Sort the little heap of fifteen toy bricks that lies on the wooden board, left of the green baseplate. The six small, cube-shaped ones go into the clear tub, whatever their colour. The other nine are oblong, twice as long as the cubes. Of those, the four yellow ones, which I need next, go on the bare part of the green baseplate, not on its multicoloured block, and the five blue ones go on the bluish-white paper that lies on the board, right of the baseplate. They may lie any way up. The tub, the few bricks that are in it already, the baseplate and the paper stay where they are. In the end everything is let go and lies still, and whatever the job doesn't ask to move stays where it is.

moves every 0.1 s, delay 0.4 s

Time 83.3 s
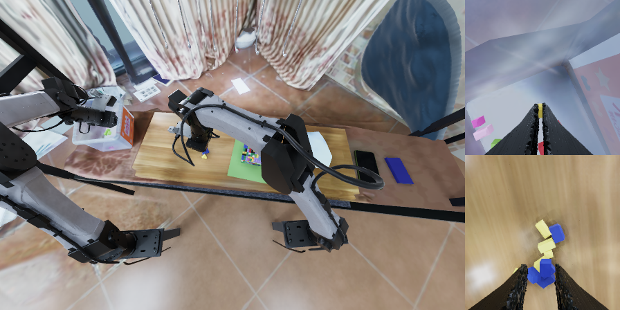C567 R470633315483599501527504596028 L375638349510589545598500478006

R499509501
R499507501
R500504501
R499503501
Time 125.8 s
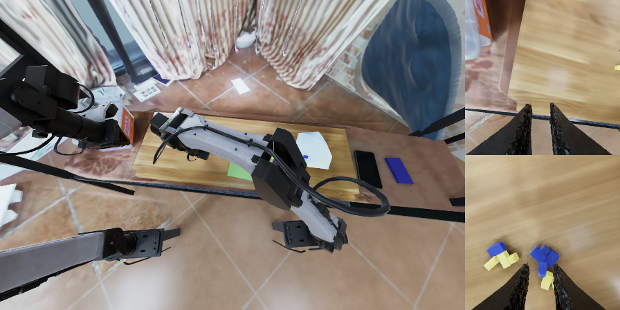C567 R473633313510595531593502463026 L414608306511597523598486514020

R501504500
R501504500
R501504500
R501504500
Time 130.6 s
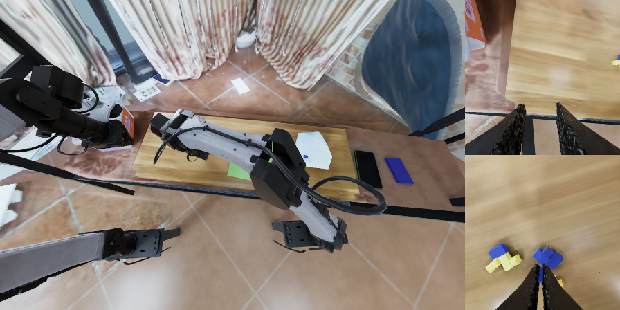C567 R472632314509594532593504463006 L418608307511597522599487505031

R544459505502497503500 L518509507499519504500
R541464506503497505500 L518509508499519504500
R538469507503496505500 L519510507499519504500
R537474507503495505500 L519510508499520504500
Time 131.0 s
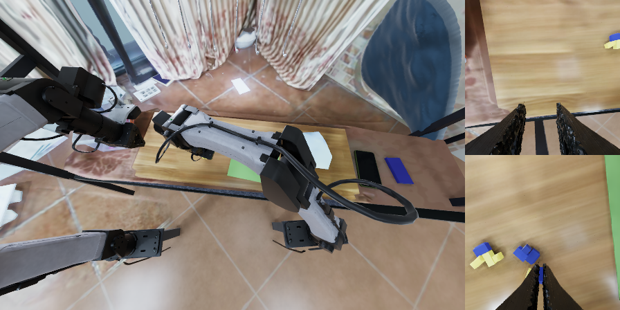C567 R480629312514595529593498463006 L425610307512598518598491484031

R536476507503495505500 L519510509499519503500
R537477506503495506500 L519510509499519503500
R536477506503495506500 L519511509499520504500
R535479506503495506500 L519511508499519504500
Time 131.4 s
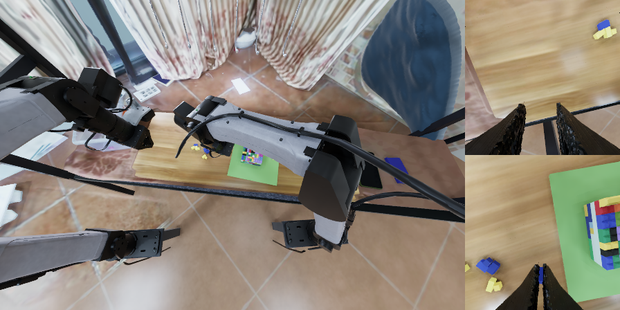C567 R496624312516595528592496462006 L431612308512598514594494466031

R534480505503494506500 L520511508499520504500
R535483505502494506500 L520511509499520503500
R534484504502494506500 L519511509499519503500
R534484504502494507500 L520511509499519503500
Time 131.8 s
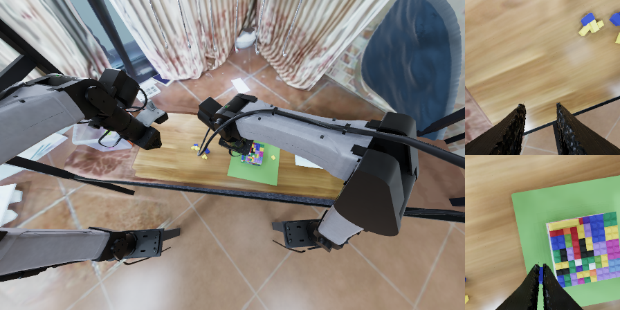C567 R510622313516594528593495462006 L437615309511599511586496450031

R535484504503493507500 L520512508498520504500
R533484503503493506500 L520511508499520504500
R534485504503493506500 L520513507498520504500
R534487504503493506500 L519513505497520504500
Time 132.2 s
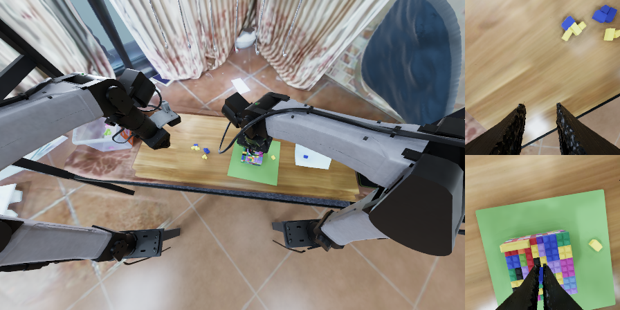C567 R523621314517595528593494463006 L442616311510599509577498436031

R533489504503493506500 L518513505497519504500
R533490504503492505500 L518514503497519504500
R532491505504492505500 L518515502496520505500
R532492505504492505500 L517516501496520505500
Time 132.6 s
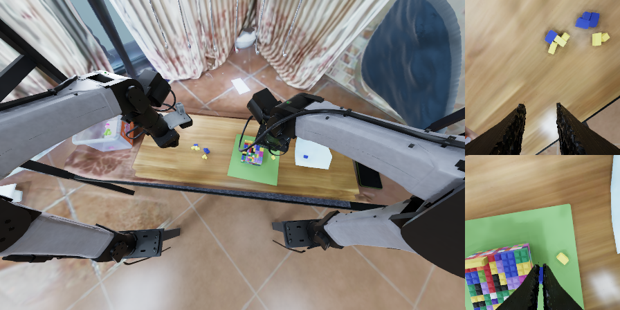C567 R539620314516595527593495463006 L450618313508599508562501422031

R532495505504492505500 L517517501496520505500
R532496507505491505500 L516517500495520506500
R530497507505491505500 L516517501495519506500
R527497508506491505500 L515517500495519505500
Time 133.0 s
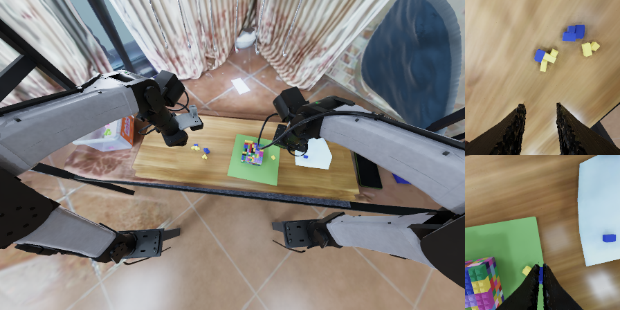C567 R553621314516595526593494464006 L457621315507600507547503412031

R521496509507491505500 L511517497495518505500
R516495509507491505500 L508516496495517505500
R511493510508491505500 L506515497495515505500
R505490510508492504500 L503513497495511505500
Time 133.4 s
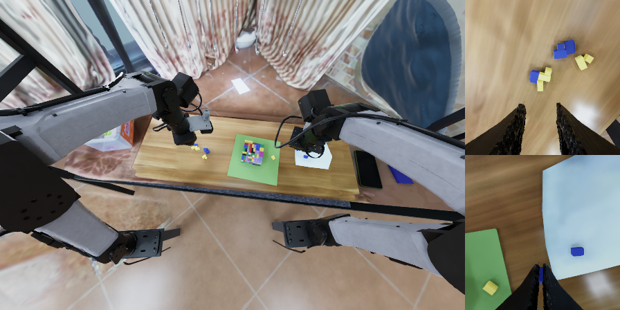C567 R567624314515596523593494464006 L463623317504600505530504405031

R502490510508493504500 L502513497495507504500
R502490510508494504500 L501513496495505503500
R503491509508495504500 L502513495495503503500
R504492508507495504500 L502513495495503503500
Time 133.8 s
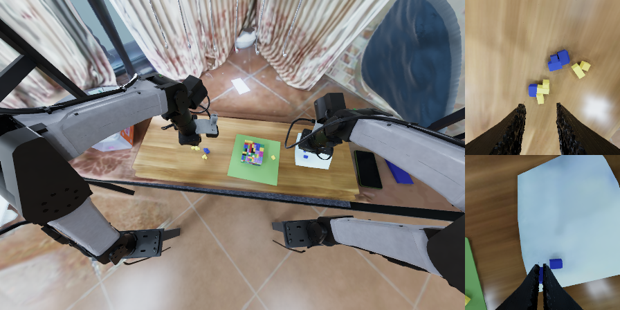C567 R575627314514596523594495466006 L467625318503600504516504401031

R503492508507495504500 L503513496496502503500
R503492509507495504500 L503513496496502503500
R502492508507496503500 L502513496496502503500
R499492508507496503500 L501513497496501502500
